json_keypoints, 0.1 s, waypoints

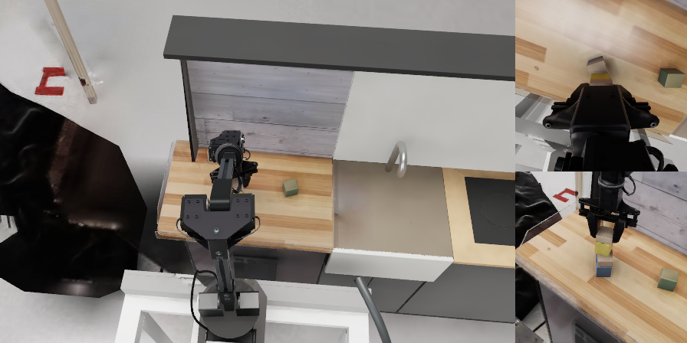R 273 14 89, -1 0 -100, 32 -95 0, 28. Camera -239 -61 995, 51 3 -86, 6 -100 0
{"arm": {"points": [274.6, 14.4, 208.7, 265.5, 36.9, 88.7, 281.1, -8.8, 88.7]}}

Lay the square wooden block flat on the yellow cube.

{"arm": {"points": [274.4, 13.5, 207.5, 261.8, 47.4, 87.7, 285.0, -19.3, 87.2]}}
